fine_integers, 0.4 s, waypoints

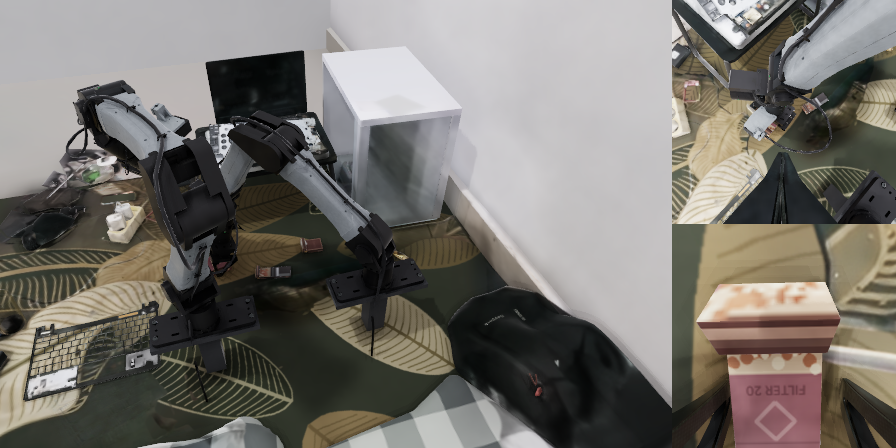R 304 151 16, -4 28 -96, 99 16 0, 79. L 219 185 372, 40 -41 -82, -70 -71 1, 0. Camera -610 113 942, 70 -23 -67, -30 -95 1
30375,15076,1577,-18853,-22141,-2809,7889,21911,18497,37216,25848,-10583,8017,0

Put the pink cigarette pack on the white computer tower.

30124,14946,1377,-18777,-22169,-2548,7606,21962,18504,37170,25813,-10651,7959,0
